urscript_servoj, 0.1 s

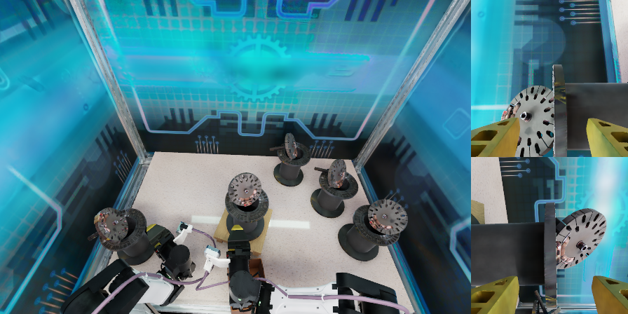R joints 78 101 48 54 73 -91, 237 46 230, 99 10 -1, 1 0 100, 51. L joints -34 83 6 75 -85 89, 252 334 166, 63 77 0, -1 1 -100, 52. Camera -59 43 895, 68 3 -73, 5 -100 1
servoj([1.3660, 1.7642, 0.8460, 0.9382, 1.2711, -1.5829]) # right
rq_move(115) # right
servoj([-0.5938, 1.4494, 0.1125, 1.3040, -1.4813, 1.5526]) # left
rq_move(113) # left

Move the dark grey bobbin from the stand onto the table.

servoj([1.3563, 1.8021, 0.8491, 0.9652, 1.2669, -1.6035]) # right
rq_move(114) # right
servoj([-0.5959, 1.4505, 0.1126, 1.3050, -1.4878, 1.5580]) # left
rq_move(110) # left
